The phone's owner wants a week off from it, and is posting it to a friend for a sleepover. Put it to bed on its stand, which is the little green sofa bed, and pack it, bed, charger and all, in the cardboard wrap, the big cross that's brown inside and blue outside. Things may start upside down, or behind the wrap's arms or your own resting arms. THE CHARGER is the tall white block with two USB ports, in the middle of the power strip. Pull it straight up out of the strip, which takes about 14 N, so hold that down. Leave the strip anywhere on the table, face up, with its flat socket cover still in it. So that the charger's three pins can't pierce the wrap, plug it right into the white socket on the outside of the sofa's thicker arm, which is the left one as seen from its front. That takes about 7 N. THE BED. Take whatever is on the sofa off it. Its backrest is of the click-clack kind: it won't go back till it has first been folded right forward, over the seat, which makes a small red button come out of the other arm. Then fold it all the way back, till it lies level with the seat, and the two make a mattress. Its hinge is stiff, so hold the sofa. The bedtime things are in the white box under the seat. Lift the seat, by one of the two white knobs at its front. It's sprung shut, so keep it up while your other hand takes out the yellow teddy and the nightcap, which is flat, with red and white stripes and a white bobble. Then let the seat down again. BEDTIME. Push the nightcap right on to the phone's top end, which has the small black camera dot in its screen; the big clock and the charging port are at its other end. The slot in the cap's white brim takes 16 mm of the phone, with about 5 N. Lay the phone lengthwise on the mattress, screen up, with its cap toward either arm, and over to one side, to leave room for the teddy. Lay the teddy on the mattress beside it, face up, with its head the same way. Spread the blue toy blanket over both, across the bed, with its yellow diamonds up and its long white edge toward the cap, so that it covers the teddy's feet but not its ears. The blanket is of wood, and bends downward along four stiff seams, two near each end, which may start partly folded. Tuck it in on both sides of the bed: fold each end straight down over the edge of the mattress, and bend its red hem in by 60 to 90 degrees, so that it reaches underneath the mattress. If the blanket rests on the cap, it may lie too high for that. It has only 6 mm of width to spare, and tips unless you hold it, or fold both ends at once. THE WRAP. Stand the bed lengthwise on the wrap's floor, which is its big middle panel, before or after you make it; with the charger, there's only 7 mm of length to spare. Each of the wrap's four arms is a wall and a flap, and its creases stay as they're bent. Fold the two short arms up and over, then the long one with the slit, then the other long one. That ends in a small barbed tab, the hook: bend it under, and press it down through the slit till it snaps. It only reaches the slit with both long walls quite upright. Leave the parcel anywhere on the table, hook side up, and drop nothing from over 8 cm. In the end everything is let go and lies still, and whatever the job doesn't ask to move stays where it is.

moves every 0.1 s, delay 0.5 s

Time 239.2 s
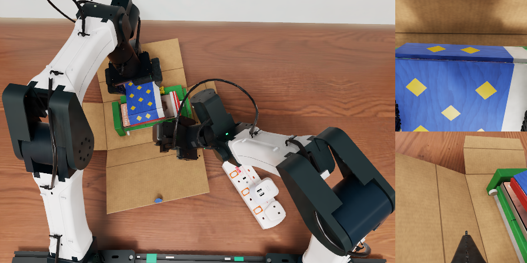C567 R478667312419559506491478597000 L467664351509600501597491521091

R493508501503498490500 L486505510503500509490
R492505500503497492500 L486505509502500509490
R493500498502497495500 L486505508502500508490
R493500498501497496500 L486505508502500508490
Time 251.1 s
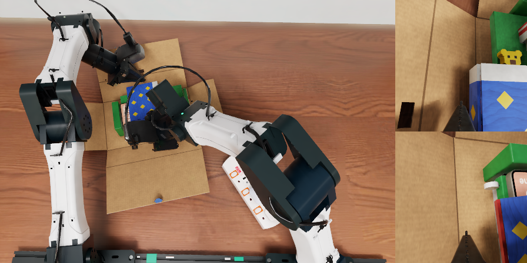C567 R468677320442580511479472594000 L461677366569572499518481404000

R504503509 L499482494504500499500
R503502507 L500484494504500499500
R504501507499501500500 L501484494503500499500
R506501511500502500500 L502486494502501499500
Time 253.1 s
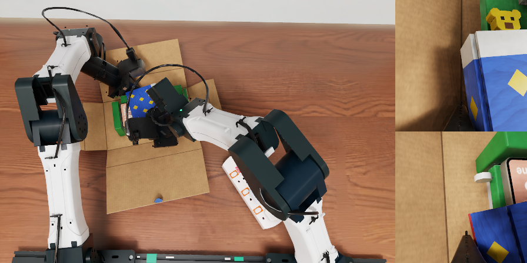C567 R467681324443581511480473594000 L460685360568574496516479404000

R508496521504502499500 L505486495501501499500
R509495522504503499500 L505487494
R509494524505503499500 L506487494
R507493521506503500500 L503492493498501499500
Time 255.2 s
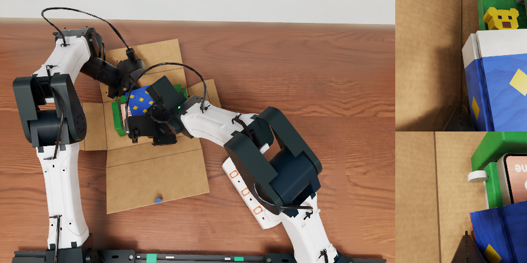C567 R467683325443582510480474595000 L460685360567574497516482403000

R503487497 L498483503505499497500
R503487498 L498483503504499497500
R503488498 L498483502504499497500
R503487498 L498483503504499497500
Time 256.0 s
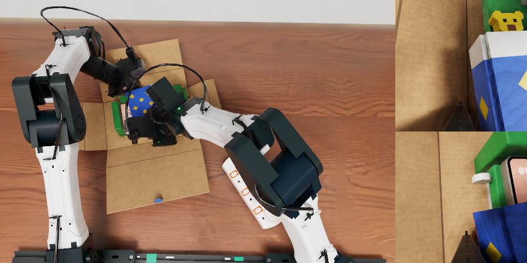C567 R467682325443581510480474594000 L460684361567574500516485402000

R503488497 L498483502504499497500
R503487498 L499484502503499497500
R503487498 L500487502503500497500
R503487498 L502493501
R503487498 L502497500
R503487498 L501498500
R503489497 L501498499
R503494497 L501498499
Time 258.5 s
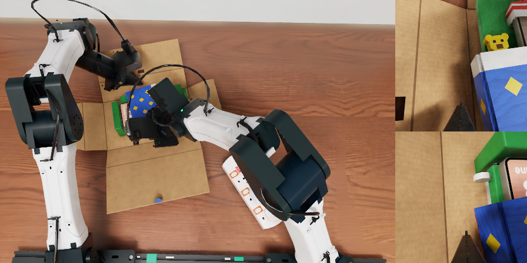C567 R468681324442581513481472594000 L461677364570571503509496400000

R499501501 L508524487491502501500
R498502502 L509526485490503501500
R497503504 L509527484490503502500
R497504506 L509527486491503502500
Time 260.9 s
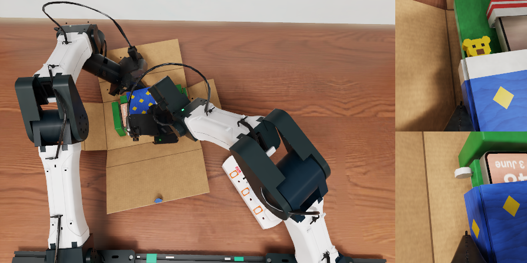C567 R468680327443580517485469594000 L464680360571570496503490401000

R501500509 L505514495496501501500
R503501506500502500500 L504517496496501502500
R502501500499501500500 L502514499497501502500
R501500495498500500500 L501511501498501502500
R500500494 L500511503
R501500492 L500509503501501501500
R501499492497500500500 L501509502502501500500
R500499491 L501508501503501499500
R499498492 L501505499502501499500
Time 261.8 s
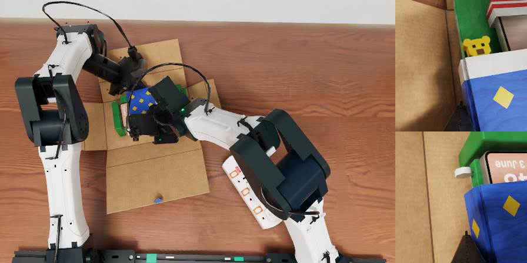C567 R468680327443580517485469594000 L464680360571570496503491400000

R499498492497500501500 L500498501504500498500
R498498492497500501500 L499493505506500498500
R498499492497500501500 L499491505506500498500
R499499493497500501500 L500493503504500499500
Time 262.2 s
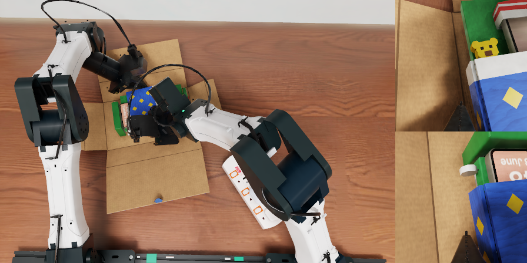C567 R469680326443581517485470594000 L464681361571570498503495400000

R499499494 L501496501
R500499495 L501498500
R499499495
R500499495
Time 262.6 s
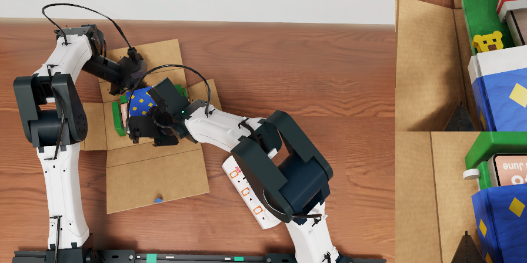C567 R468680325443581516484470594000 L463681363572570502503500400000

R500499495 L501498500
R499499495
R499499496
R499499495
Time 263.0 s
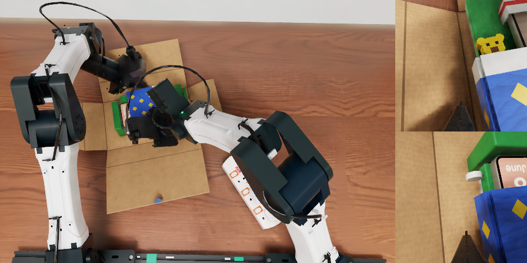C567 R468680325443581516484470594000 L463680363572569503503501400000

R499499496
R499499496
R499499496
R499499496
R499499496
R500499496
R500499497
R500500497
R500500498
R500501498
R500501498
hold
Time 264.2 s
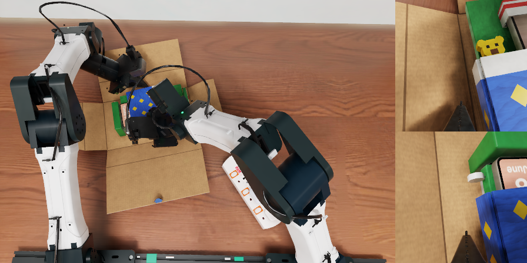C567 R468679324442580515485471595000 L463680363572569503503502400000

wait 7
R505483502501500500500
R510466504502501501500
R518451506501505500540
R524445507499509498540
R531457507495514495540
R533467509494517494540
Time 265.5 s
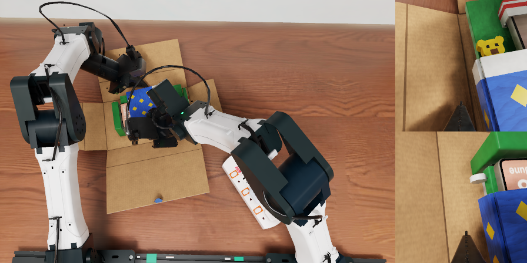C567 R469679323443581513485473595000 L463680363572569503503502400000

R533475510493518493537
R532478510493519492518
R531479510493520492505
R530480510494520492500
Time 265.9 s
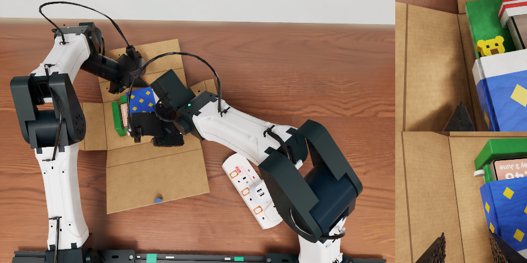C567 R476665319448585511488481597048 L463679363572569503503502400000

R530483510494520491500
R530485510494520490500
R529488509495520490500
R528490509496520490500
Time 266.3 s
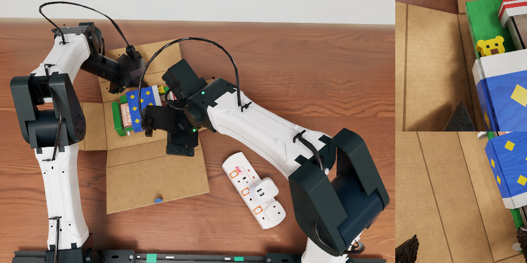C567 R488661315460592505503496600085 L463679363572569503503502400000

R529494508495520488500
R529498508494520487500
R528502508494520486500
R528508507494520485500
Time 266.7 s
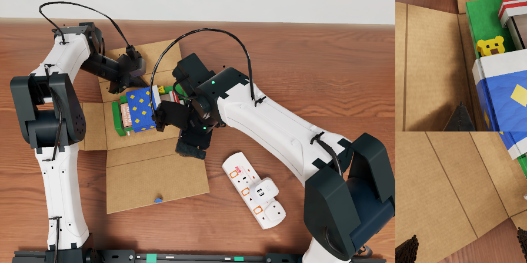C567 R498658312472596498522508597085 L463679363572569503503502400000

R528512506494520484500
R529515504493520483500
R530520501492519482500
R531524499491519481500
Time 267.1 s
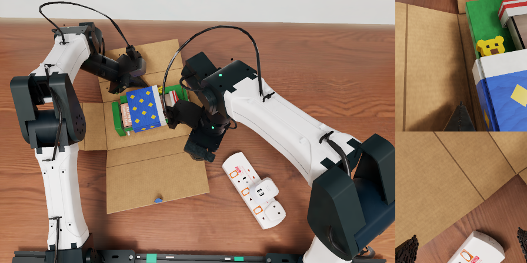C567 R507657309485598491541515590085 L463679363572569503503502400000

R531527497491519480500
R532531494490518479500
R532534492490518478500
R530534493491517478500
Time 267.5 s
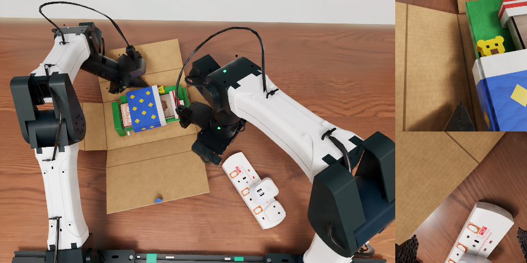C567 R515659306497599483559515580085 L463679363572569503503502400000

R524527496494513483500
R520525498496510486500
R518524498496508488500
R517525498496507488500
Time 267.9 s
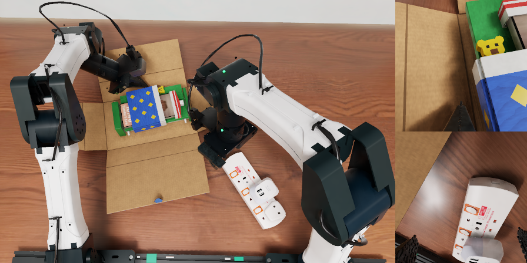C567 R522664302509596473574512566085 L463679363572569503503502400000

R516524499497506489500
R513520502498505491500
R511519502499503493500
R510519501499501495500
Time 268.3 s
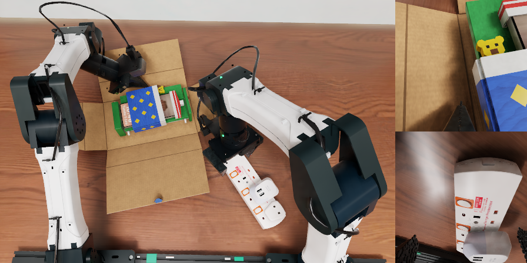C567 R527669300517593466582506557085 L463679363572569503503502400000

R510520499498500495500
R509519498498500496500
R508517500499500496500
R507514501499500496500
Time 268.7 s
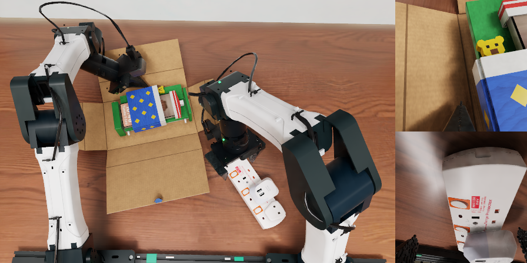C567 R528672298520591464585502552085 L463679363572569503503502400000

R506511502499500496500
R506511503499500496500
R506511503499499496500
R506510503499499497500
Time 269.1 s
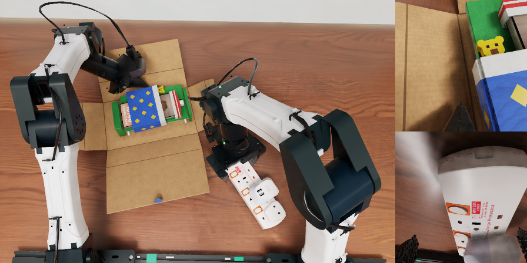C567 R529675297520591463586502552085 L463679363572569503503502400000

R506511503499499497500
R506511503499499497500
R506510503499499497500
R506510503499499497500
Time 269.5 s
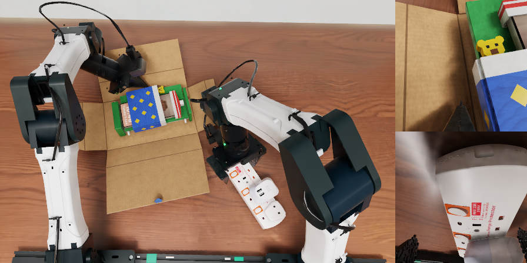C567 R529675296520591463586502551085 L463679363572569503503502400000

R506510503499499497500
R506510503499499497500
R506510503499499497500
R506510504499499497500
R506509503499499497500
R505507503499499497500
R504505503
R504505503
R504505503
R504505503
R503503503
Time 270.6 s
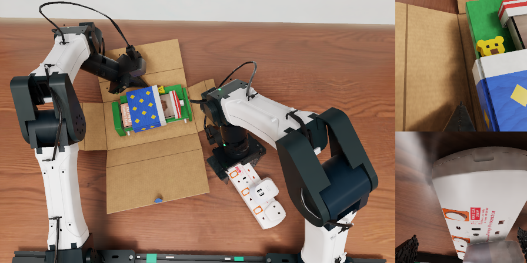C567 R530676296521590463586501551085 L463679363572569503503502400000

R502502503
R502502503
R502502503
R502502503
R501502502
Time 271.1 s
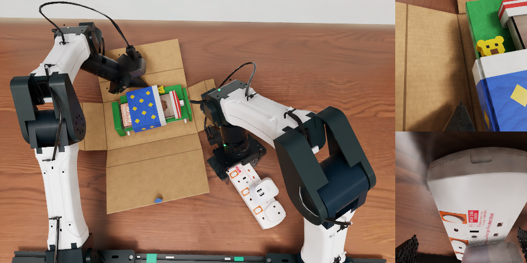C567 R530677296522590462586500551086 L463679363572569503503502400000

R500501502
R499500502
R499500502
R503500502502499502500
R508499502503499503500
R510506498
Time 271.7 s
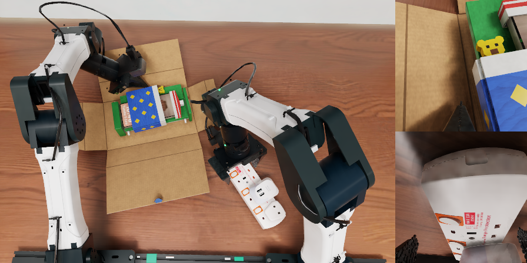C567 R531678297523589462586500551085 L463679363572569503503502400000

R509509494501498501500
R506511493500498501500
R505513491
R503508494499500500500
R503503495
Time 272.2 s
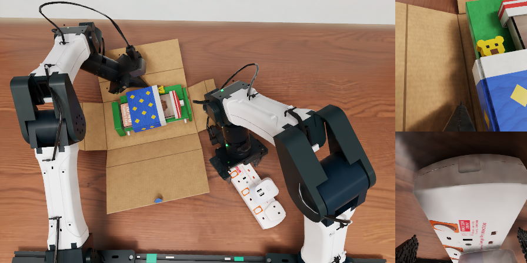C567 R533680297522590462586500551086 L463679363572569503503502400000

R501500497499500500460
R501500497499500500460
R501500497499500500460
R501500497500500500460
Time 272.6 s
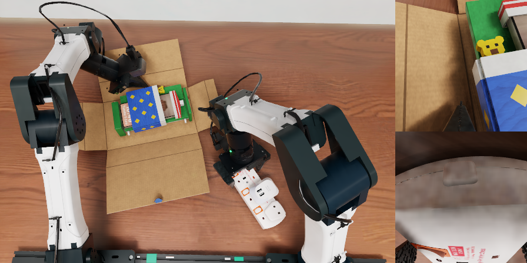C567 R535685295522590463586500551086 L463679363572569503503502400000

R501500497500500500460
R501500497
R501500497
R501500497
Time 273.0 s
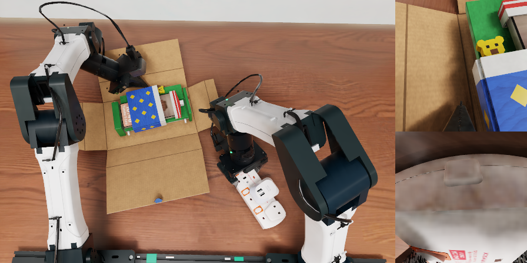C567 R535685295522590462586500551066 L463679363572569503503502400000

R501500497
R505492497500507501490
R508484497500513502490
R513485500500521502490 L500488500506500499500
R513485503502525502490 L500475500512500498500
R511486503502527503490 L502459499513498496540
R509487503502528503490 L503449499512496495540
R503488504503521503490 L502463499507496495540
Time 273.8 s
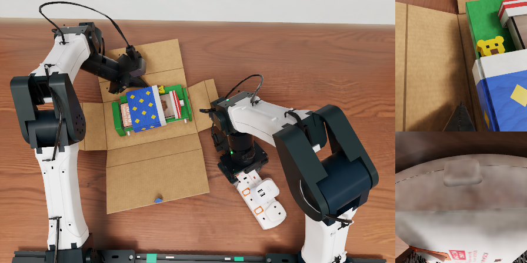C567 R537685295521590461588500548067 L463679363572569503503502400000

R503488504503521503490 L507469494496493496540
R504488504503522503490 L512473491487490496540
R502488504502519503490 L511480493487491497523
R503488504502520503490 L512480494485490498508
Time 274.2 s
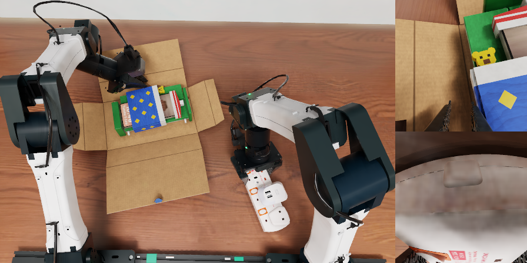C567 R543684295511589457597500525067 L464670363573567513503516401039

R503489504502523504490 L513481493483489498500
R506489505503527504490 L515479493481487499500
R506488506503529503490 L515476494481486499500
R505487505503529503490 L516475494480485500500
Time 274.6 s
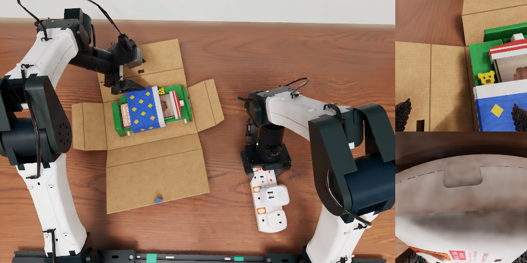C567 R547684296503590456600499505067 L465661361574566515511511401091

R504487505502529504490 L516477493480485501500
R504488505502529504490 L517481492480485502500
R503488506502529504490 L518483492479485502500
R502488506502529504490 L518485491479484503500
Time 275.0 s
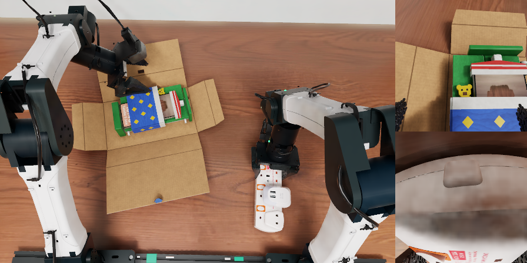C567 R552684296493590456598499482066 L470657356574567508521489403092

R502487507503530504490 L518486490479484503500
R502488507503530504490 L519488488478484504500
R501487507502530504490 L519491486476483504500
R501487508502530504490 L520495485476483505500
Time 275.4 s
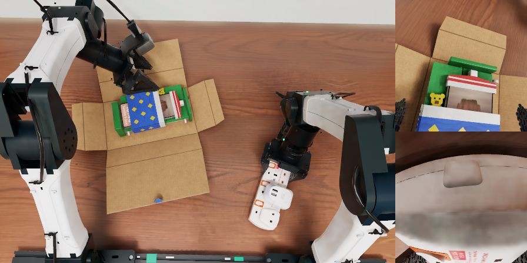C567 R557684297482590460590498456066 L476651351573568502533467412092

R500487508503530505490 L520496484475483506500
R500487508503530505490 L521497482475483506500
R500487508503530505490 L521499483475483507500
R499487509503530505490 L521499483476483507500
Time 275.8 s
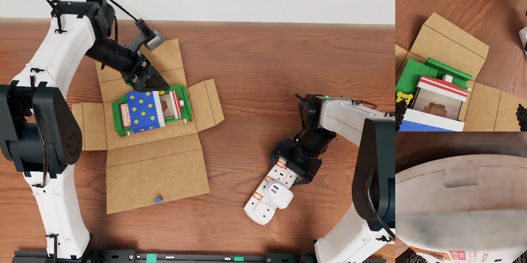C567 R561684297472590467574498433066 L482648347572570496545449427092

R499487509503531505490 L521500484476483508500
R499487510502531505490 L521500484476482509500
R499487509502531505490 L522501484477482509500
R498487510503531505490 L523501484478482509500
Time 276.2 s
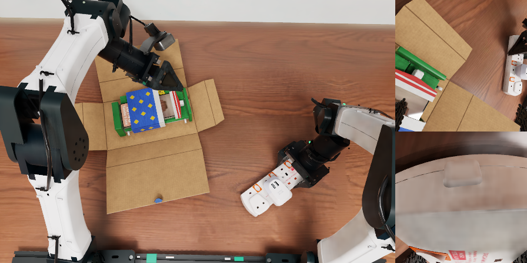C567 R564684297464591477552499415067 L489646342570571490557437448092

R498487510503531505490 L523502484478482510500
R498487509502531506490 L524504486478481510500
R498487509502530506490 L524505486479481511500
R497487510503530506490 L525508485478481512500
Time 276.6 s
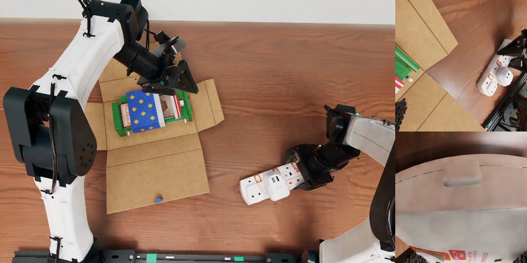C567 R566684297460591488526499403067 L497645337567572483567431472092

R497487510503530506490 L525510485478481512500
R497487509503531506490 L526513486478481513500
R497487509503531506490 L527517487478481514500
R497489509502531506490 L529517489479480514500
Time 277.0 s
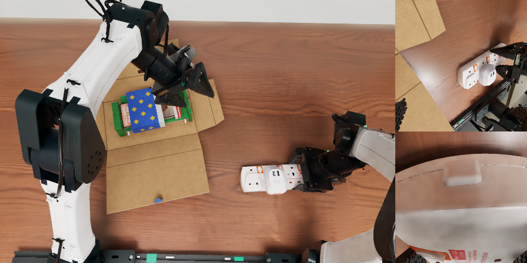C567 R568684296458591500497499400066 L506645331564573478575434498092

R498491508501531506490 L531516491481480514500
R498498507500526506490 L531519491480480514500
R498504506500522505490 L531521490480479515500
R498502505500515504490 L533525490480479516500
